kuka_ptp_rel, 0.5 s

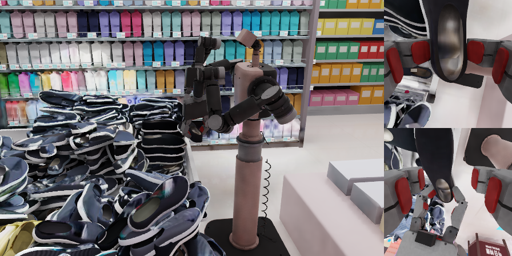R joints -11 111 -142 94 67 -116 0, 321 -33 428, 11 31 -95, -98 -14 -16, 92. L joints -142 -105 133 -110 -54 122 -15, 331 59 345, 0 -45 -89, -97 -22 11, 32. Camera 525 1774 1015, -10 -93 -34, -99 10 0

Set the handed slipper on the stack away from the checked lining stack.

R: GRIP(92.0)
L: PTP_REL {A1 -1.91, A2 -1.29, A3 0.61, A4 1.06, A5 -1.51, A6 -1.03, A7 6.32}
L: GRIP(2.1)
